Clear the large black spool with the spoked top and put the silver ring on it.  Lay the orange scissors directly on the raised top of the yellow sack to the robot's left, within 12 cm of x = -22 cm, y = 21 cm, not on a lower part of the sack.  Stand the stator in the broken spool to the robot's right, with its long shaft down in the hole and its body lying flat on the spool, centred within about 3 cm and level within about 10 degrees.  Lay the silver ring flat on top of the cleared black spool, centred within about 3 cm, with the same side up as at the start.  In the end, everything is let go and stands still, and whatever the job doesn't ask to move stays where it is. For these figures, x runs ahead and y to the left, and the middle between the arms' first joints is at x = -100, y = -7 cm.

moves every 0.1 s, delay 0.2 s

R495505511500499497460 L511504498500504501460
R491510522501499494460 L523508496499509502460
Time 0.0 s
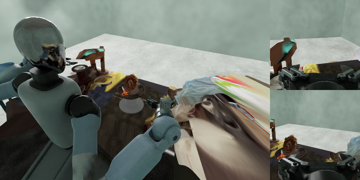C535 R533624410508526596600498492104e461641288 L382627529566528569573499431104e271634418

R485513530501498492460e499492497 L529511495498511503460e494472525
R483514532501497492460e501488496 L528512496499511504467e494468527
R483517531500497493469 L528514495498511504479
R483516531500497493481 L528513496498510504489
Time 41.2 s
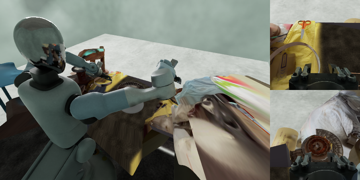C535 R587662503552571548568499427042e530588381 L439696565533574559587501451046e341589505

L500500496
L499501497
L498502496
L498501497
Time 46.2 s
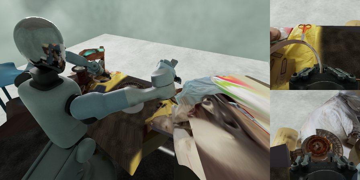C535 R587662503552571548568499427042e530588381 L442692569532573560587501452007e343589505

L500498502
L500498502
L500498502
L500498502
L500498501
L501498501
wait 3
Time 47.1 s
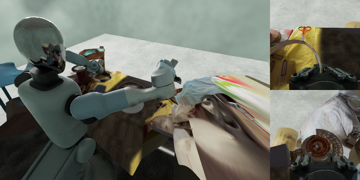C535 R587662503552571548568499427042e530588381 L442691569532573560588501452007e342588505

hold
L506491493500502500494
L512482485500504500494
L521470475500507500494
L525465469500508500494
L528462466500509500494
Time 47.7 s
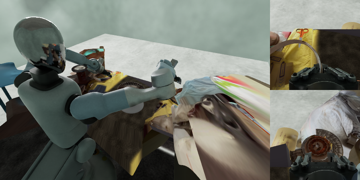C535 R587662503552571548568499427042e530588381 L445686566534573559586501449007e342585504

L527464464500509500494
L525473467500508500494
L522481469500508500494
L519486472500507500494e503497499
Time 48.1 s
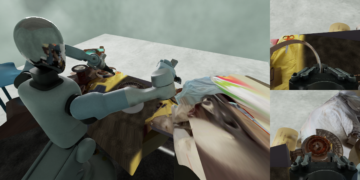C535 R587662503552571548568499427042e530588381 L455672553541573555580501440007e343578501

L520490471500508500494e504499500
L522494468499509500494
L521497467499508500494
L521497468500508500494
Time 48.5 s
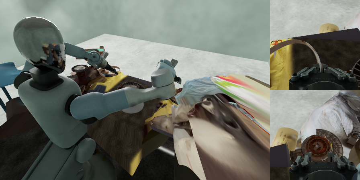C535 R587662503552571548568499427042e530588381 L464666542546573550573501432007e344576501

L522498467500508500494
L521500468500508500494
L521500468500508500494
L521501468500509501494
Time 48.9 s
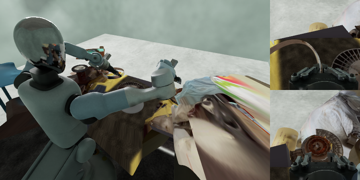C535 R587662503552571548568499427042e530588381 L472664530551573545565501424007e349574500

L521501467500509501494
L521501468500508500494
L521502467500508500494e515504502
L520502467500508500494e515505502
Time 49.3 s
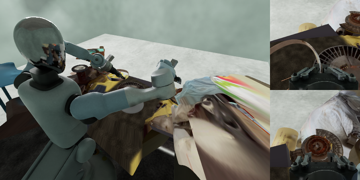C535 R587662503552571548568499427042e530588381 L481664518556573539557501418007e355573500

L520502467499508500494
L520502467499508501494
L520501469500508501494
L521503470500507500494
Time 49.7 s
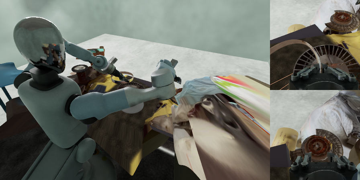C535 R587662503552571548568499427042e530588381 L489663505560573533547501412007e362574500

L521506470500507500494
L519507472499506500494
L511505483499504500494e510511503
L508508488e509514504
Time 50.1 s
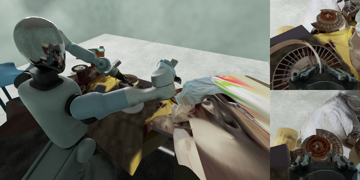C535 R587662503552571548568499427042e530588381 L497664493563573527538501408007e370574499

L508512489
L508512487
L506510490
L505508493
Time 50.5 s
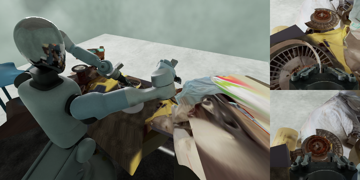C535 R587662503552571548568499427042e530588381 L501667488563573525536501407007e374578500

L504507494e505515505
L503506494e504517506
L503507493
L503506494
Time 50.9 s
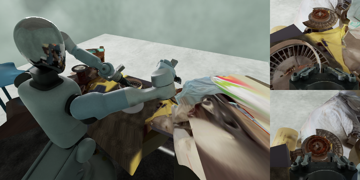C535 R587662503552571548568499427042e530588381 L503670485563573525536501407007e378580500

L504505494
L502504497
L500502499e500509503
L500502500e499508503
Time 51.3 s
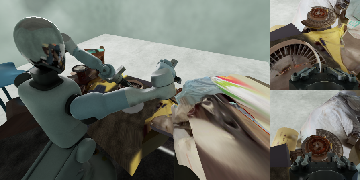C535 R587662503552571548568499427042e530588381 L504671483563573525536501407007e379583501

L500502499
hold
hold
L499503499
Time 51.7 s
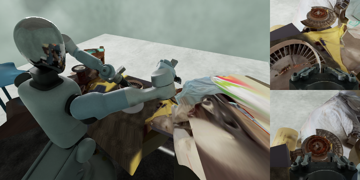C535 R587662503552571548568499427042e530588381 L504671483563573525536501407007e379585501

L498505499
L497507499
L497508498
L498508498e499514505
L498508499e499516505
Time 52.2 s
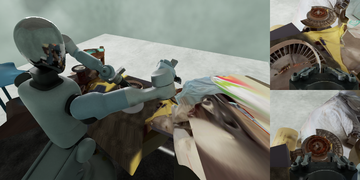C535 R587662503552571548568499427042e530588381 L504673483563573525536501407007e379586502

L498508498
L499506498
L500500500
L500500500
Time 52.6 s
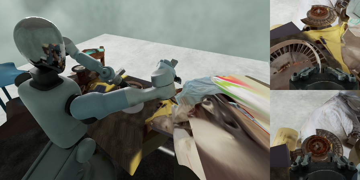C535 R587662503552571548568499427042e530588381 L504675483564573525536501407007e379589503

hold
hold
L499501499500500500525
L499501499500500500525
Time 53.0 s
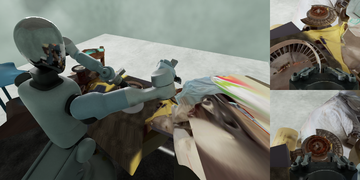C535 R587662503552571548568499427042e530588381 L504675483564573525536501407007e379590503

L499501499500500500520
L499501499500500500506
hold
hold
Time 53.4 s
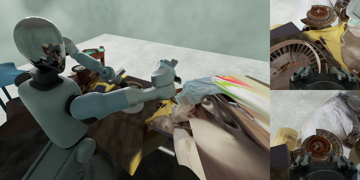C535 R587662503552571548568499427042e530588381 L504675483564573525536501407030e379590503

hold
L495494499
L490487497
L486476494
L483471493
L477465496e471488502
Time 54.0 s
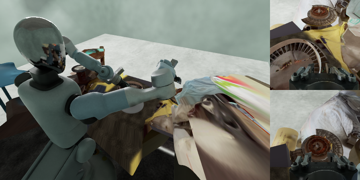C535 R587662503552571548568499427042e530588381 L501672482563573525536501407030e376588503

L471462500e463487501
L468459503
L467457504
L481473502
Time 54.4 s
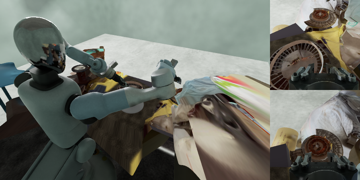C535 R587662503552571548568499427042e530588381 L490659482563574525536500407030e364583503

L496489500
hold
hold
hold
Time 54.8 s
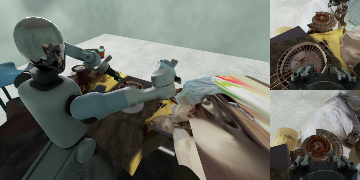C535 R587662503552571548568499427042e530588381 L484650483564573525536501407030e355579502

hold
hold
hold
hold
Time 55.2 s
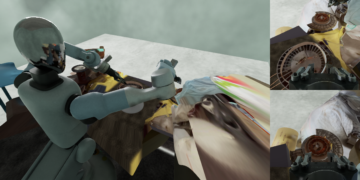C535 R587662503552571548568499427042e530588381 L484650483564573525536501407030e355579502

hold
hold
hold
hold
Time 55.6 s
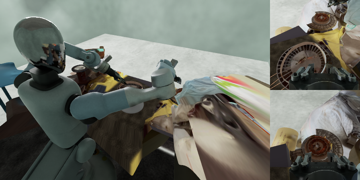C535 R587662503552571548568499427042e530588381 L484650483564573525536501407030e355578502

hold
hold
hold
hold
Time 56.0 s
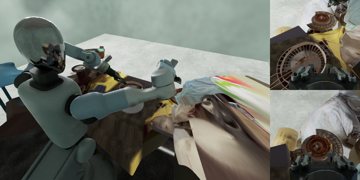C535 R587662503552571548568499427042e530588381 L484650483564573525536501407030e355578502

done
